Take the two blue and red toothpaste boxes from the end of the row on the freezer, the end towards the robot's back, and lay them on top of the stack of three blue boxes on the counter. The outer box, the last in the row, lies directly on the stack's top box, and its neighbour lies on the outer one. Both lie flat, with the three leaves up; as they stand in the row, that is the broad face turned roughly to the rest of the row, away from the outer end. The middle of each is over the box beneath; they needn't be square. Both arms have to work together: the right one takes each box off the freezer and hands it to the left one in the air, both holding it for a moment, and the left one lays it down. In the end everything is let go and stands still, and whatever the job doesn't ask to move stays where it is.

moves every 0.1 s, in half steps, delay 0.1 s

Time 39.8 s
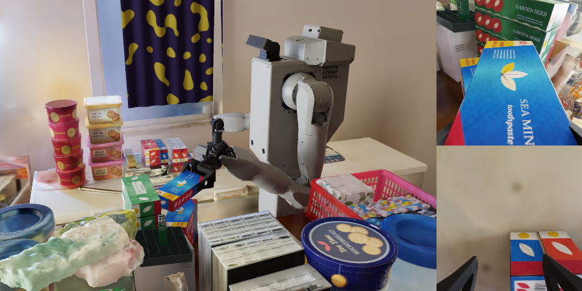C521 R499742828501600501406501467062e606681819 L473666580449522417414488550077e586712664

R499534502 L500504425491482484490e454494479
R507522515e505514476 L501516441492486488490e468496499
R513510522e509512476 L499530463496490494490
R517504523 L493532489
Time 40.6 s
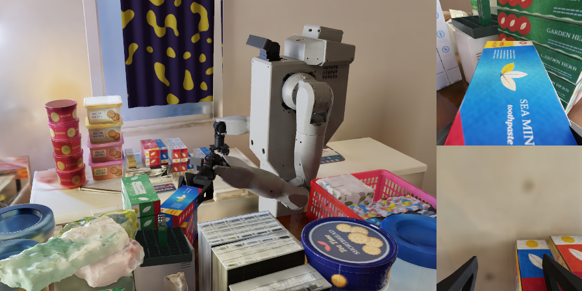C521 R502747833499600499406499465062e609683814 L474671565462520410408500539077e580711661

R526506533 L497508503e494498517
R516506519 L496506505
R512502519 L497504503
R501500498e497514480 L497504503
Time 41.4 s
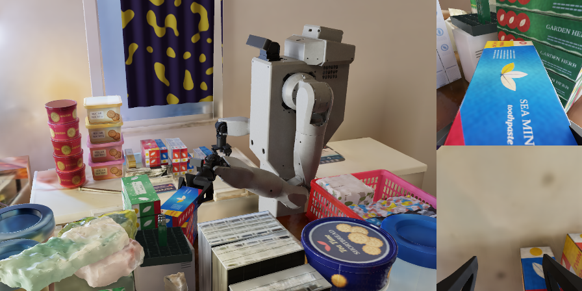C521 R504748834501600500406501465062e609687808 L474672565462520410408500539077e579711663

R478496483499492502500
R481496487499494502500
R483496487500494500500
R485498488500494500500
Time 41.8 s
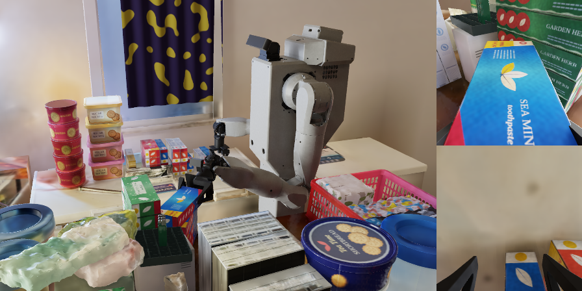C521 R501748831500600500408500462062e607687809 L474672565462521410408500539077e579711663

R483498489502492501500
R483498489502492501500
R488498491e494492517
R493496495e498492516
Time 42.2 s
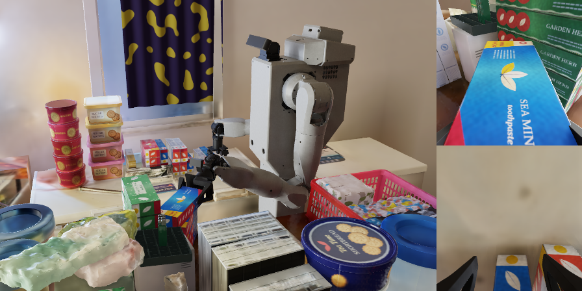C521 R499748829501600500409501458062e606688810 L474672565462521410408500539077e579711663

R497496501
hold
hold
hold
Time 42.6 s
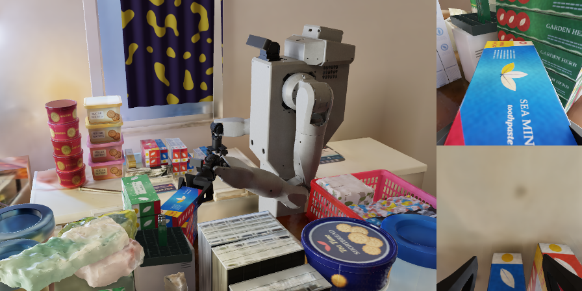C521 R498748829500600501410501457062e605687812 L474672565462521410408500539077e579711663

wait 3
R492502521500502500500 L500500500500502500514
R485502541500506500500 L500500500500502500513
R477502556 L505472510493500502513
R475500563500506500500 L515448518485498505500
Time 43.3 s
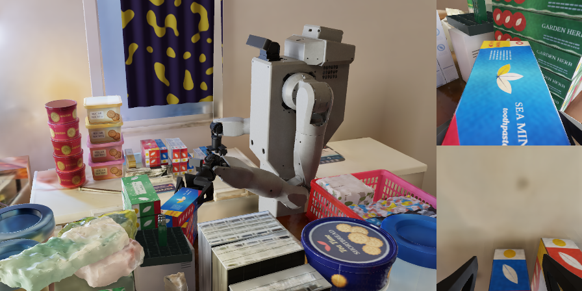C521 R497748833501600501409501459062e603687814 L473672566460520411409500541087e579711662

R471500562e467486543 L516432525482498508500
R468500569e466480551 L520434522480498508500
R470498570 L515464512488498504500
R476496564 L511492500e503500516
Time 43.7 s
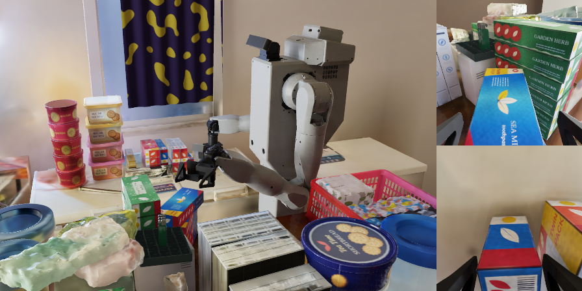C521 R492748846500600500408500461062e597685821 L474658571459508409409499541089e580711661

R481500546 L508504496e496498522
R488500526 L507508498
R490500522e489488519 L505508498
R490500522e490486522 L505508498
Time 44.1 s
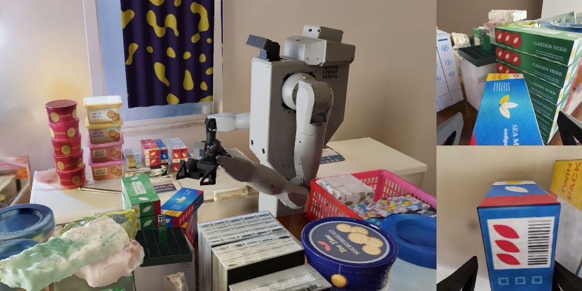C521 R489748854500600500408501461062e593683825 L475657571460506409409499540089e580711663

R488498526 L505504498
R492500521
R493502514
R492500516
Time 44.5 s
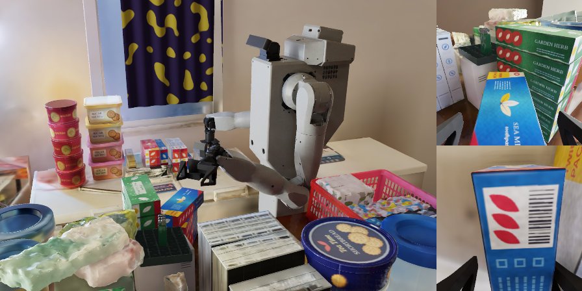C521 R487748857501600500408501461062e591681828 L475658571460506409409500540089e580711663

R493498519
R492498521
R494498515
R497500508502500501460
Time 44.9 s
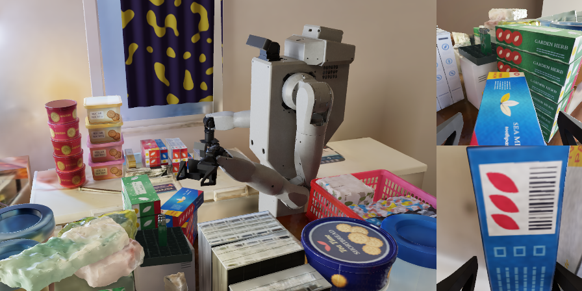C521 R487748860501600500408501461062e590681829 L475658571460506409409500540089e580711663

R499500504500500500460
R504500506501500498460e500494506
R502500505501500498462
R502500505503498499462
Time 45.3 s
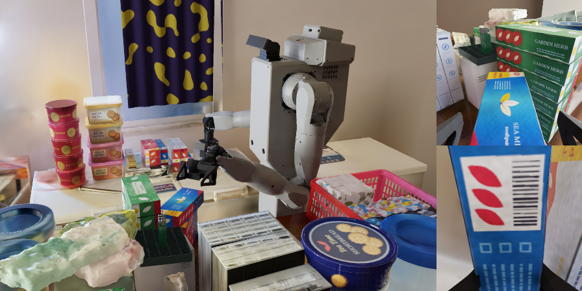C521 R485748860500600499408499460039e589681830 L475658571460506409409500540089e581711663

R501500503500500500462
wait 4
R502470501 L498500512500506500500
R504440501 L496502522500514500500
R502418505 L499502527500516500500
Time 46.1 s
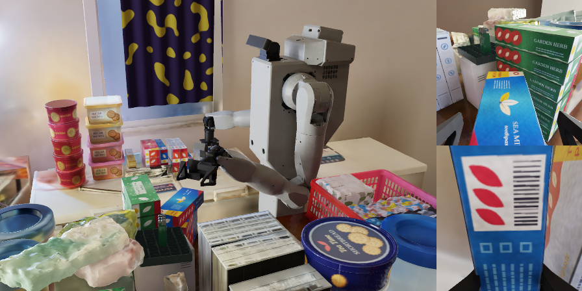C521 R487746861501600499408501461039e590680831 L475658572458506409409500542089e581712663

R494442500 L502500518500510500500
R494446493 L499500521500510500500
R497438490 L496500528500516500500
R495424492501496503490e509464527 L495500530500518500500
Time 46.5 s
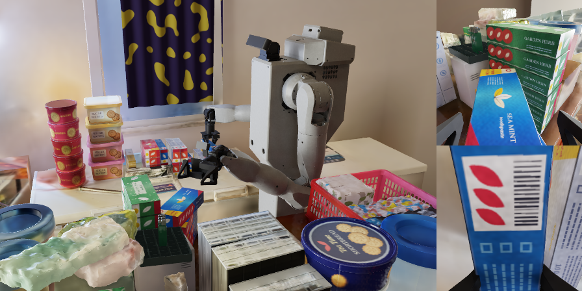C521 R488734861501600499408501461039e592676834 L475658576451506413413499549089e586712663

R492426482500494504490e509464529 L499502532499518497500
R492432463497490501490 L498502535498520499500e545502472
R492454465497492501490 L498500529500516500500e539502470
R483470453496490505490 L499504525500512500500
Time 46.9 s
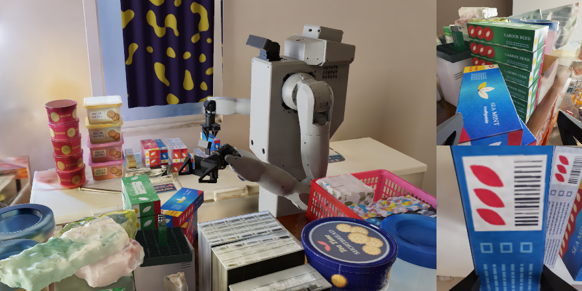C521 R488722857501600498409500458038e594670838 L474659583440507420420499560089e593713661

R482476438496490505490 L497504531502514501500
R483478432494488504490 L496506535504516501500
R482484427492488504490 L498512535506514502500
R479486428494486504490 L498512533508512503500
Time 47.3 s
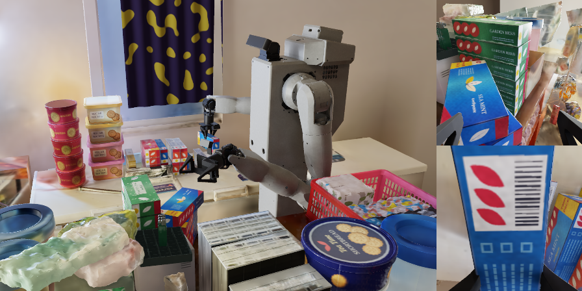C521 R485718846499600495413497452038e594670838 L474660588433508426426498567089e598713659

R476484421493486506490e488496508 L496512539508512503500
R480486446493490506490e491494507 L499508525506508502500e519500494
R481486448494490504490 L499512527507508505500e520498497
R484490441496488505490 L497516531509510505500
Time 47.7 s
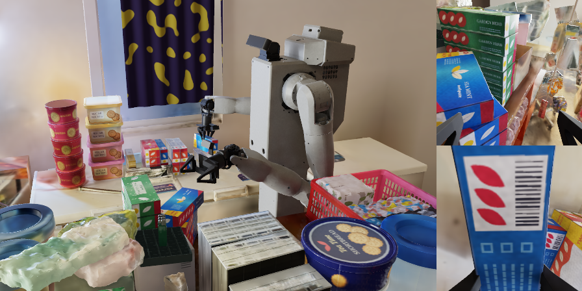C521 R482716834497599490416492446038e592670839 L474662594428510431430493571089e602713660

R478488420493486506490 L499520538511510504500
R480488439493490506490 L498516529508506501500
R480484446494490504490e481496510 L497514531509506503500
R477484440494490504490e478494513 L496516535511510506500e518498509
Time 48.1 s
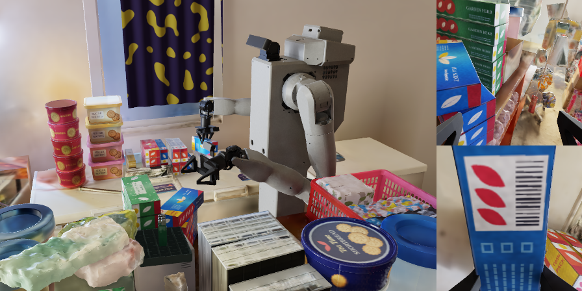C521 R481716823497599487421490440038e590671839 L473665599425512435434488574089e606712662

R476486421493486506490 L497522544515512506500e524496509
R481488442493490506490 L498518529510508502500
R482486444493490506490 L499514525508506503500
R480484439494488504490 L498514533509508505500
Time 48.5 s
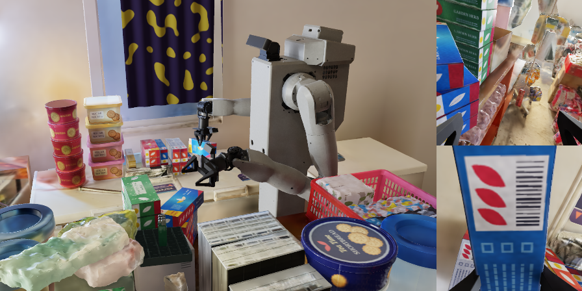C521 R478714812496599483425486435038e586670841 L473669605421515441439480577089e609712665

R475484418492486505490e462496516 L497522544513510505500
R479484441493490506490e471492515 L497518531510506502500
R478482443493490508490 L499514527509506503500e517498495
R480486437496488505490 L496516533511508506500e522498491
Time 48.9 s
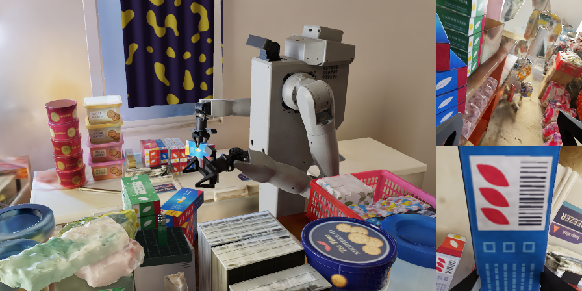C521 R475713801495598479430482431038e581670843 L472672611418517445443473578089e612711668

R477484419492486505490 L497522542513512505500
R480482439492490505490e465492515 L501518526508508501500
R477480447493490506490e462488516 L499518527508506503500
R480484439496488505490 L496516535511508506500
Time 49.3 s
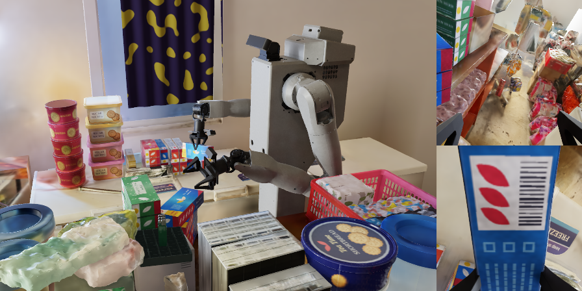C521 R472712790495597475436478427038e575670843 L472676617415518451448467579089e616710668

R483486419492486505490 L495522543515510506500e521496501
R482480440493490508490 L500520530510506502500e518498492
R477480447493490506490e454486515 L499518527508508501500
R477484436493488506490e442482519 L497520531509508503500
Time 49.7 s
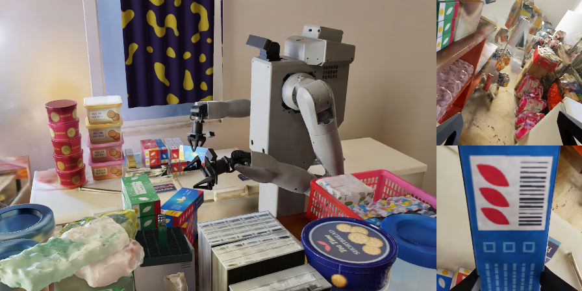C521 R470711779495596472442475423038e568670845 L471678624411518458454459579089e619710669

R477482419492486505490 L496526539513510505500
R481480446493492506490 L499522525510506502500
R478478445493492506490 L498520529510508502500
R480482433493488506490e438490505 L498518535511508504500e517496495
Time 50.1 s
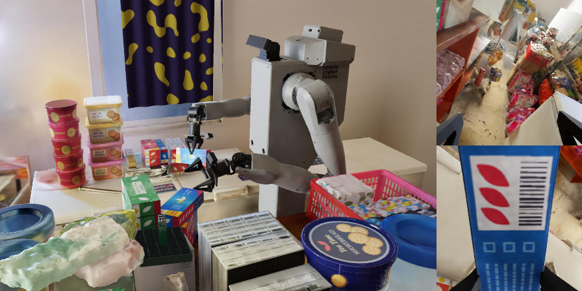C521 R468710767496595469448471420038e558668847 L471682628409519463459453578089e622709670

R477482417491484507490e425490502 L497526544513510505500e521496495
R479478447493490506490 L497522531508508501500
R474476450493492506490 L499520525508506501500
R477482436492490505490 L497518531511508504500
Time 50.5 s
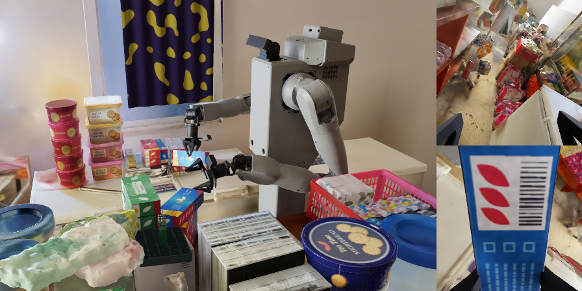C521 R465709756496594465455467417038e548667847 L470685636407519470464446576089e624708671

R477480417489486507490 L498524540513510505500
R478476445491492507490 L500524528508506501500
R471474447493492508490 L498520529510506502500e511498493
R475482440493490506490 L496518535513508505500e512498492
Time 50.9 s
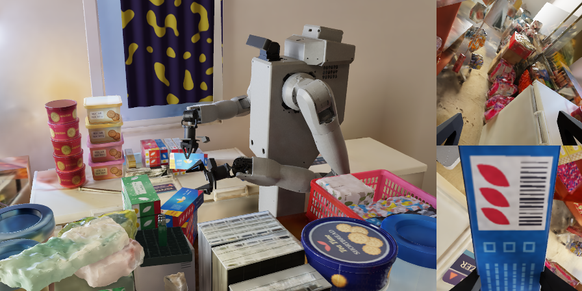C521 R463707745497592461461463416038e540670843 L470689641405518475469440574089e626707672

R482484444492492504490 L496516528508508503500
R477476440492492505490 L500518523506506502500
R479480458493494506490 L500512517506504502500
R482480440492490505490 L499518527509508503500
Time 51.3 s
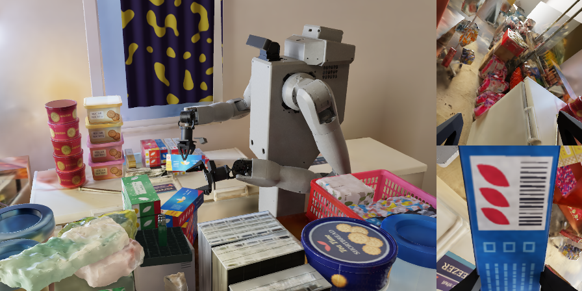C521 R460707736498591459466461414038e533673839 L470691645403517480474435572089e628707671

R479480428490488505490 L498522535511510504500
R475476412487486506490 L497526542514510503500
R479472437489492507490e462520465 L500520530508506501500
R477474440491492507490e462516465 L499518527508506503500
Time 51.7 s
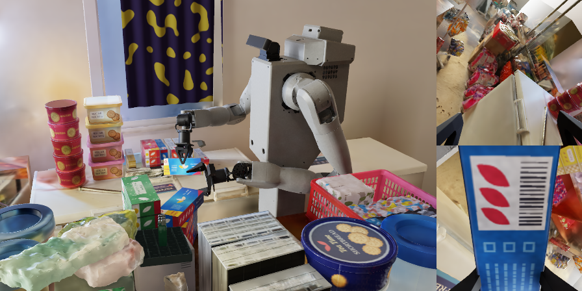C521 R459706724500589455473457414038e526679831 L469695651402516487480430568089e629706672

R479480435492488505490 L496518533511508504500
R475476418489486507490 L497526542516510504500
R485476437490492505490 L498520529510506502500e505498493
R482474438490492505490 L500510513e503500486
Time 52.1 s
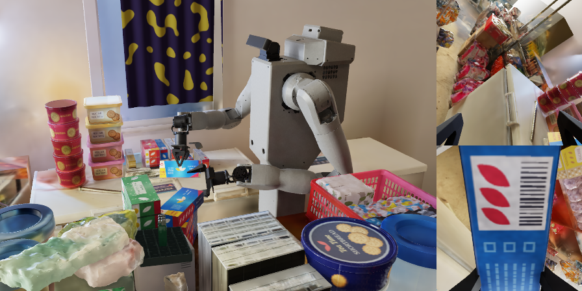C521 R456705713501588452480453414038e519683823 L469698657401514493485424564089e630706673

R482480434492488505490
R479476413489486507490
R486476435490490505490e464508459
R485474437488490504490e461504460
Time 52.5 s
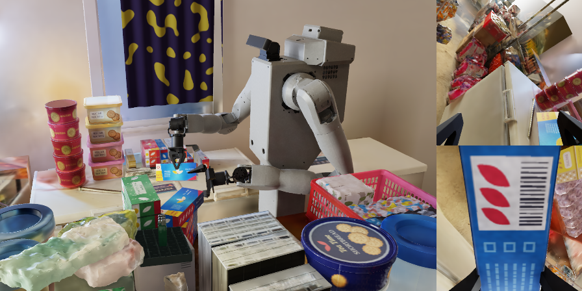C521 R454704702503586450487450414038e514687814 L469699659401514494486424563089e631706672

R477476434490488505490
R475476418490488505490
R486474435490492503490
R490472435490490505490
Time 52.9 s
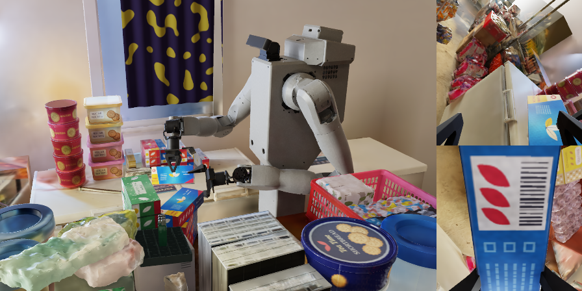C521 R450703691505585447494447415038e508688805 L469699659401514494485424563089e631706672

R485476431490486505490
R481476414488486504490
R488474434489490502490
R490470435488490504490e467494456
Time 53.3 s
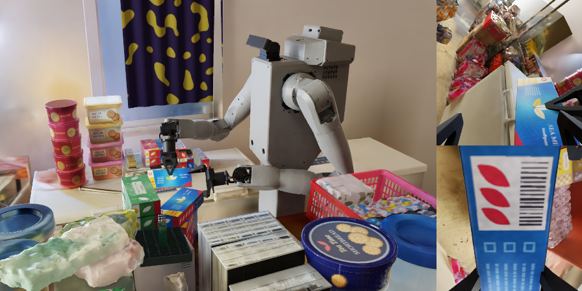C521 R448702680508583444501444417038e503690795 L469699659401514494485424563089e631706672

R486474429490488505490e462492452
R480474422490488505490
R486470435490490505490
R494470442488490504490
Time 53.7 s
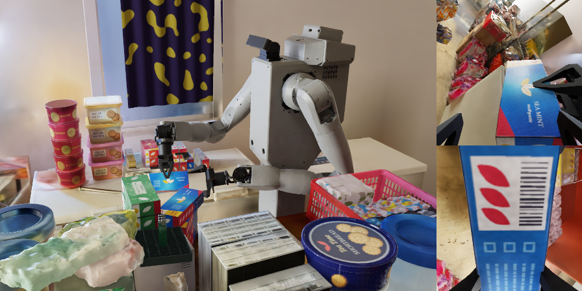C521 R445701669510581442507442419038e498689787 L469699659401514494485424563089e631706672

R493476450490492503490
R494480453493492502490e469482476
R495478456493492502490e468478484
R492470463492494504490
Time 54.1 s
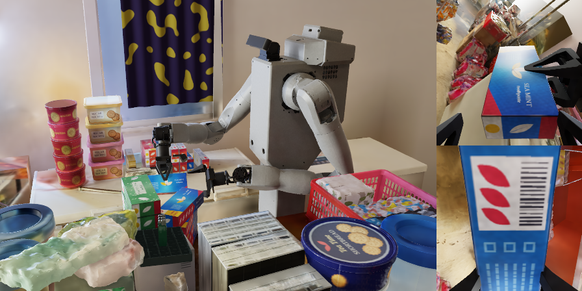C521 R445700661512580441512439421038e495689781 L469699659401514494485424563089e631706672

R488472474492498504490
R492478476493496502490
R500480470494494500490e477482494
R500480470494496500490e474478495
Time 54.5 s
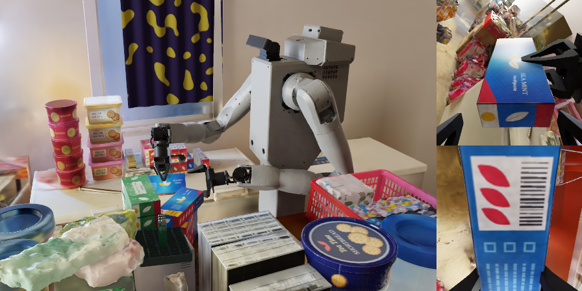C521 R443700658513579440515439422038e492687780 L469699659401514494485424563089e631706672

R495472473493496502490
R490476486495500502490
R493480489
R502484490e490490503
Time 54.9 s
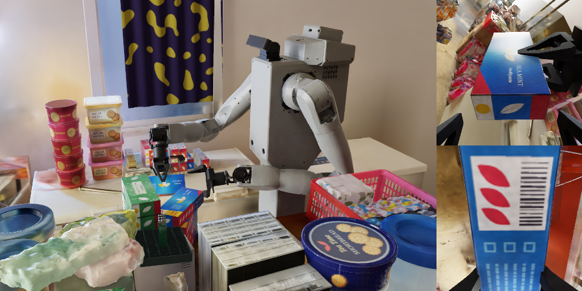C521 R442699656513579440516438423038e489685779 L469699659401514494485424563089e631706672

R502482490e490490503
R500480489494498500490
R496480492
R499484491
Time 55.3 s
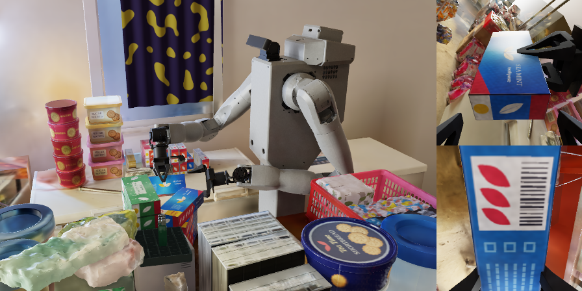C521 R443698655513578439516437424038e488684779 L469699659401514494485424563089e631706672

R501492496
R503496497
R503498497
hold
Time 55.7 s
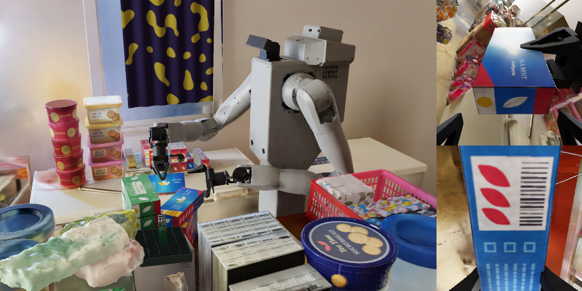C521 R442697654514577438516436425038e488684779 L469699659401514494485424563089e631706672

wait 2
L482496498499500502500
L465492496499502504500
L450490492
L450492490
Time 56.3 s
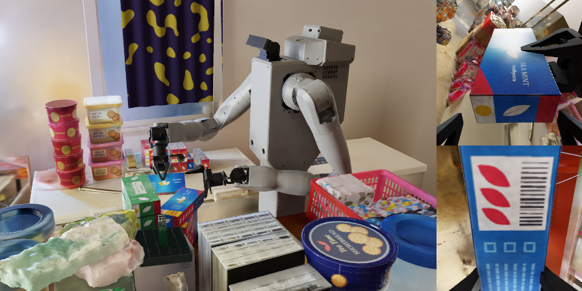C521 R442697654514577438516436425038e488684779 L465699658401513494486424564089e627707671

L454494492
L474496497
L480498497
L480498497e480506486
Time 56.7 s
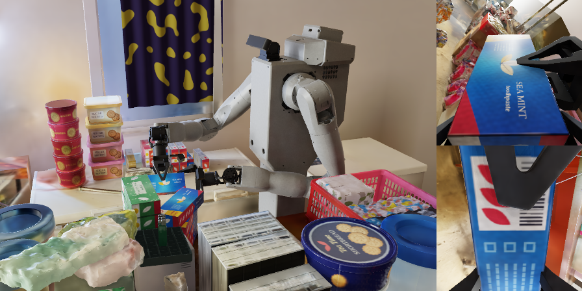C521 R443697654514577438516436425038e488684779 L458698657401512495488424564089e620710669

L478502496e478506483
L481496495
L484496498
L485500499
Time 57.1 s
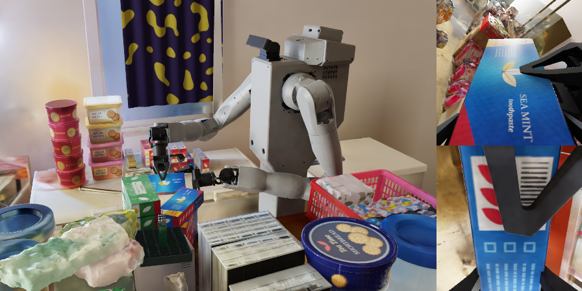C521 R443697654514577438516436425038e488684779 L455698655401512494487424564089e616710668

L484500498
L487498500
L493498502500500500460
L497500503500500500460e499500491
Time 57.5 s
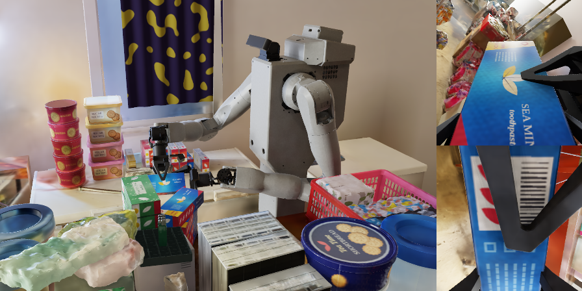C521 R443697654514577438516436425038e488684779 L452698655401512494487424564084e614711667

L499502502500500500460e501500492
L499502502500500500460
L500500500500500500460
L500500500500500500460
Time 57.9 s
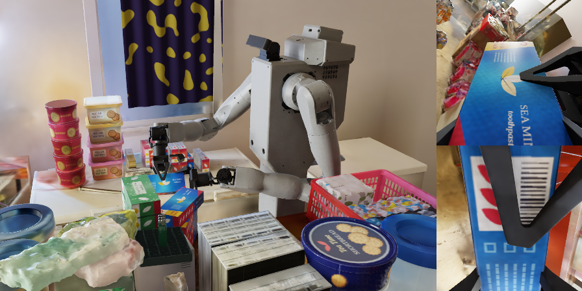C521 R442697654514577438516436425038e488684779 L452698655401512494487424564077e613711666

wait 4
R500500500500500500533
R502500501500500500533
R500500500500500500530
R499506502502500501509 L499492502
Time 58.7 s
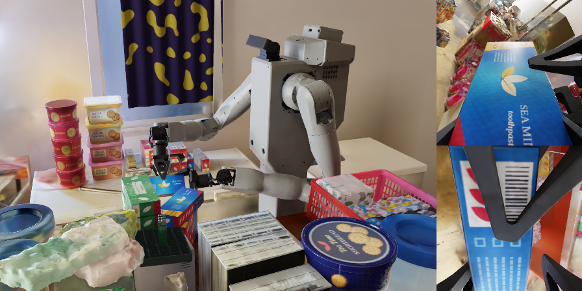C521 R443696654514576437517435425065e488683779 L452700655401514494485424564077e614711666

R499508504 L499486502
R499506504 L498486499
R499506502 L500488500
R496482522 L504504478499498502490
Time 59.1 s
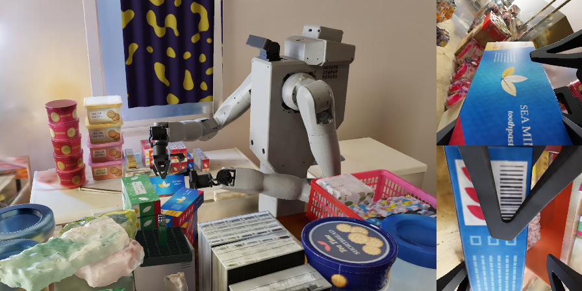C521 R443696654514576437517435425070e488683779 L452700655401514494486424564077e614711666

R492458538 L510524457497496501490
R487456540 L511530457
R478448549e476460547 L518502447491486495490
R486444555e475454555 L519460447488482493490
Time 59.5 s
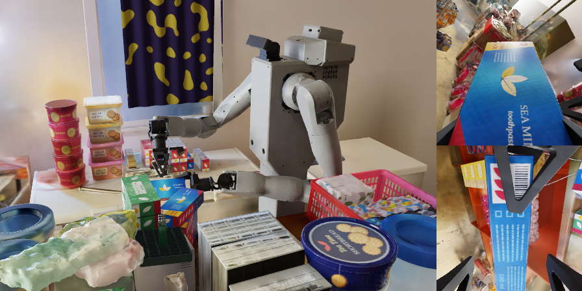C521 R442689659515576436517435426070e486680783 L454702648401513491484425565077e615711664

R489460543 L518428451484480496490
R485484522 L514422462485484499490
R497502503 L511430459485482499490
R504508500 L506454472492488499490
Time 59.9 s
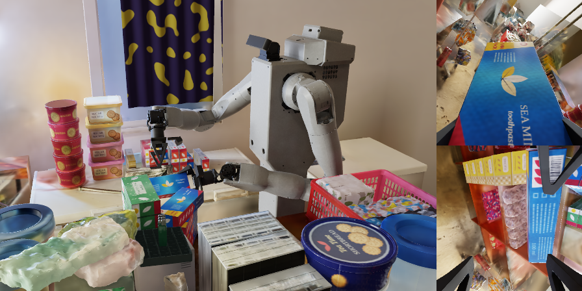C521 R439681665513576436517435426070e483675789 L457691640404516478473433569077e615711663

R504508500 L509450471492488499490
R502506501e494488511 L512446466489484496490
R501504503e491486512 L513432458486480497490
R498502506 L507444470491488501490
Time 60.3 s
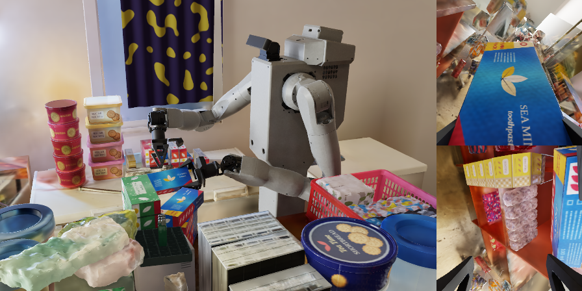C521 R441683664515576437517435426070e483675789 L460682634407516468465438571077e613711663

R490492505 L507450470490488498490
R497496501 L513452460487484495490
L514438450485480494490
R503504499 L513432447486480497490
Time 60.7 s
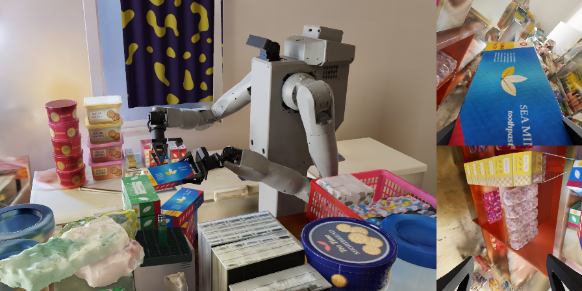C521 R440682665514576437517435426070e482674790 L462673627411516458457445571077e608712663

Re492486510 L514436445485478494490
Re490484511 L512448449488480493490
R497496503 L513454443486480491490e451500518
R495496502 L513456436487480489490e446500525
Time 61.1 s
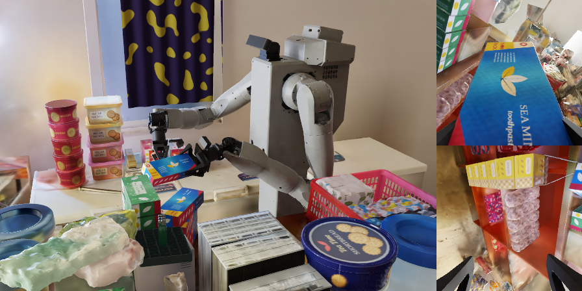C521 R441683665514577438517436425070e481672792 L464662617417515446445454570077e600713661

L513464441491480490490
R503502497 L510468444489482490490
L514472433486478486490e451498505
L515476431486478486490e453496512
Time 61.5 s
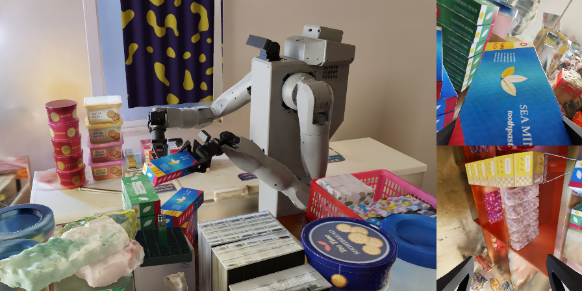C521 R440682665514577437517436425070e481672792 L466655606426516435434464566077e591712663

Re493488508 L512486432490478486490
Re492486510 L506494436491482484490
R497498503 L508496433491482484490
R497498501 L516496421489478483490e458494493
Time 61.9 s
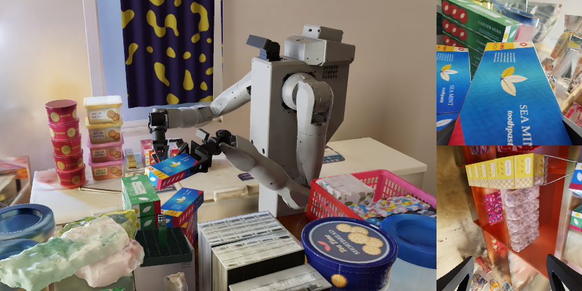C521 R441683665514577438517436425070e480670793 L468653593435518426424475560077e583712663

L515500420488478481490e454492498
L510508427492478480490
L507512430494480481490
L508508433492482482490
